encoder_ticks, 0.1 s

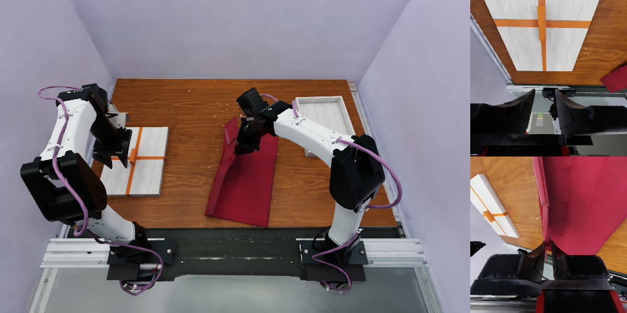R joints 38 109 88 -45 -8 52, 314 0 123, 25 35 -90, -16 -90 -40, 11. L joints 13 95 83 -79 -1 14, 247 381 148, -1 0 -100, 1 -100 0, 44. Camera -118 20 844, 49 -1 -87, 0 -100 2
2480,3288,3050,1539,1957,2635,11,2201,3134,2996,1153,2035,2204,44

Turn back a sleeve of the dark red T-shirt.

2437,3220,2875,1781,1863,2622,0,2201,3134,2996,1153,2035,2204,44
